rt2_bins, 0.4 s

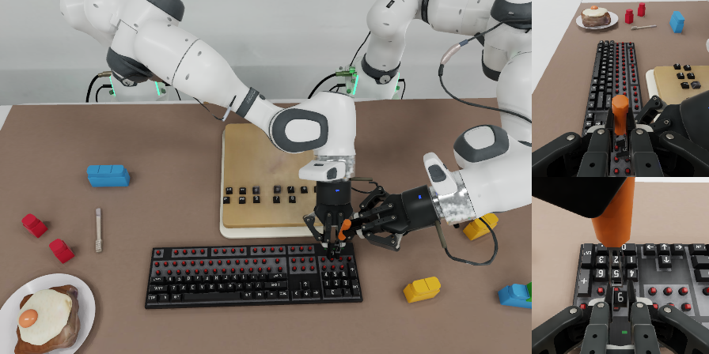R 682 148 62, 73 -1 -68, -1 -100 1, 16. L 689 160 185, 0 -85 -53, -100 1 -1, 14. Camera 1059 -31 876, -58 4 -81, 4 100 2

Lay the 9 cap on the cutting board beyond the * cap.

0 128 128 129 128 128 128 223 128 128 128 128 128 128 255
